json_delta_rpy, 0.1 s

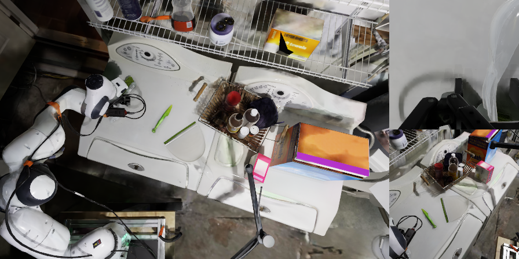R 669 -24 6, 6 0 -100, 6 100 0, 52. Camera 259 -409 1210, 22 0 -98, -1 -100 0

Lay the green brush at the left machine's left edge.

{"arm": {"position": {"x": 0.2, "y": -0.6, "z": 0.2}, "rotation": {"roll": 0.1, "pitch": 0.0, "yaw": 0.0}}}
